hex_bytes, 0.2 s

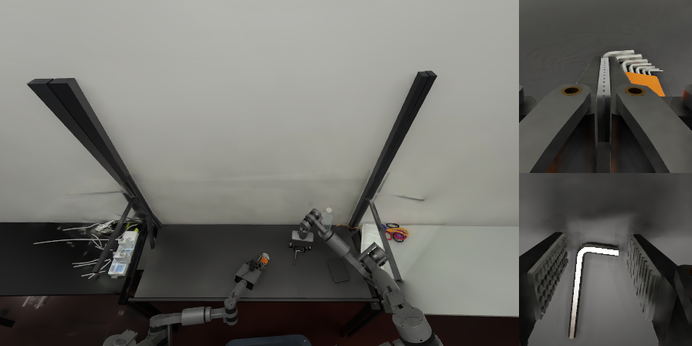R 174 1185 574, 3 99 15, 99 0 -15, 41. L -38 1187 523, 35 51 78, 90 5 -43, 0. Camera 1213, -2 72 70, 100 3 0

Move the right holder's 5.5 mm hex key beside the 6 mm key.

7C36D87608007F980D7957FD8037FB800800800FFF
